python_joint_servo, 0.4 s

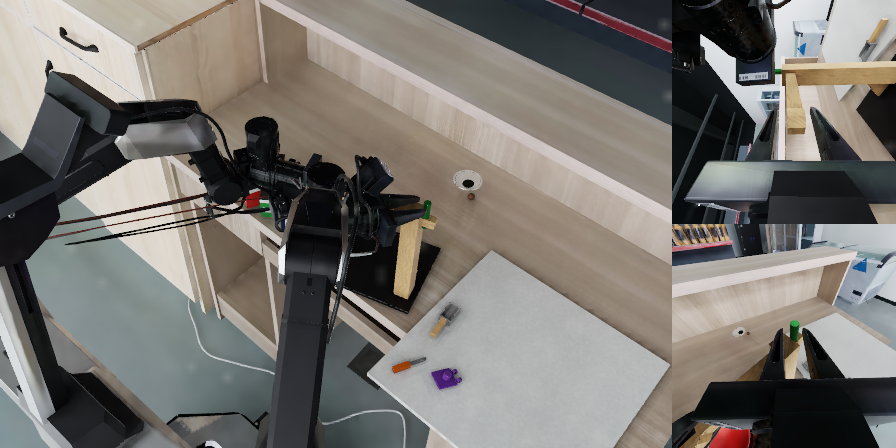R joints 36 139 -70 -69 -65 4, 504 -161 260, 86 -49 -14, -50 -87 0, 23. L joints -27 153 -85 -72 -44 94, 483 -39 220, 32 -95 0, 0 0 -100, 40. Camera -151 -547 1073, 50 43 -75, 65 -76 0
right.servo_j([0.628, 2.419, -1.215, -1.199, -1.140, 0.064])
right.gripper.move(0.023)
left.servo_j([-0.470, 2.670, -1.488, -1.253, -0.775, 1.646])
left.gripper.move(0.040)

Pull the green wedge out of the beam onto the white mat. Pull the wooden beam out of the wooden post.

right.servo_j([0.610, 2.426, -1.229, -1.190, -1.126, 0.063])
right.gripper.move(0.024)
left.servo_j([-0.494, 2.695, -1.566, -1.202, -0.746, 1.649])
